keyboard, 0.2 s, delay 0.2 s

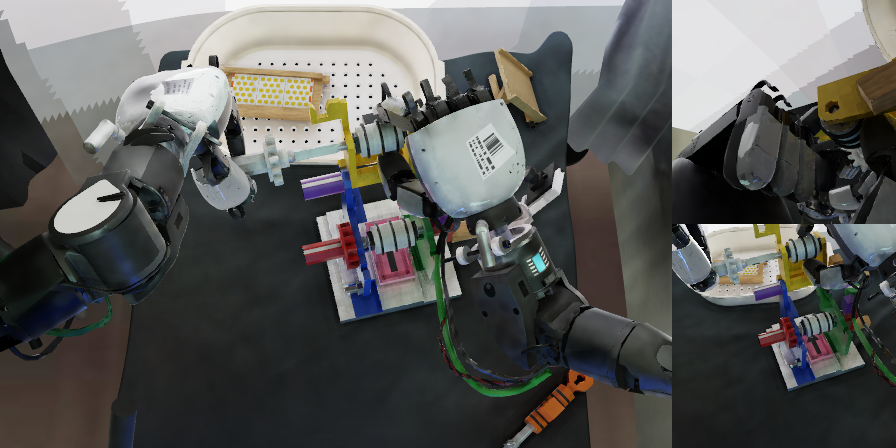R 36 667 355, -69 53 49, 15 77 -62, 29, tips 14 101 80, 16 46 85, 20 76 14, 36 76 4, 53 77 -6. L -110 673 324, 75 65 14, -24 6 97, 18, tips 43 -92 60, 38 -47 63, 22 -65 6, 36 -66 -10, 51 -64 -22. Camera 843, -2 93 37, 100 2 0

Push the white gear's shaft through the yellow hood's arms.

R> x7 L> d3 x18
